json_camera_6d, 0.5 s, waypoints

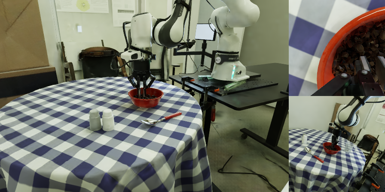R -12 -10 845, 1 93 37, 99 4 -11, 16. Camera 347, 0 -93 -37
{"arm": {"position": [-0.012, -0.010, 0.845], "rotation": [0.116, -0.372, 0.921, 0.993, 0.035, -0.111], "gripper": 0.016}}

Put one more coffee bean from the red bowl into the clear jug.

{"arm": {"position": [-0.015, -0.004, 0.847], "rotation": [0.108, -0.367, 0.924, 0.994, 0.040, -0.100], "gripper": 0.000}}
